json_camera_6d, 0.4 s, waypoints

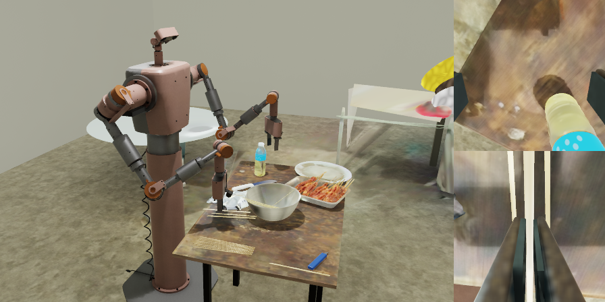R -30 252 1797, 1 94 33, -16 33 -93, 4. L 256 -29 2272, 2 93 38, 36 34 -87, 78. Camera 890, 0 -94 -34
{"right": {"position": [-0.030, 0.252, 1.797], "rotation": [0.987, 0.044, -0.152, -0.158, 0.329, -0.931], "gripper": 0.004}, "left": {"position": [0.256, -0.029, 2.272], "rotation": [0.933, -0.150, 0.328, 0.360, 0.344, -0.867], "gripper": 0.078}}

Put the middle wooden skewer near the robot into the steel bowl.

{"right": {"position": [-0.091, 0.192, 1.776], "rotation": [0.978, -0.079, -0.193, -0.157, 0.331, -0.931], "gripper": 0.001}, "left": {"position": [0.256, -0.029, 2.272], "rotation": [0.932, -0.149, 0.329, 0.361, 0.345, -0.866], "gripper": 0.078}}
